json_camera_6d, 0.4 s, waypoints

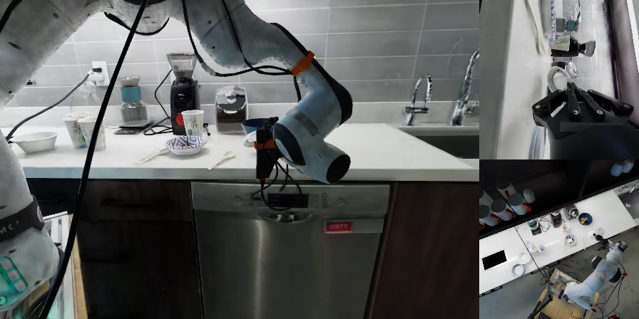R 70 -85 845, -40 -31 87, -2 -94 -35, 7. Camera 297, -3 -94 -34
{"arm": {"position": [0.070, -0.085, 0.845], "rotation": [-0.918, 0.158, -0.364, -0.024, -0.938, -0.345], "gripper": 0.007}}

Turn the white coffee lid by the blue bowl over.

{"arm": {"position": [0.069, -0.087, 0.845], "rotation": [-0.918, 0.155, -0.365, -0.023, -0.939, -0.342], "gripper": 0.007}}
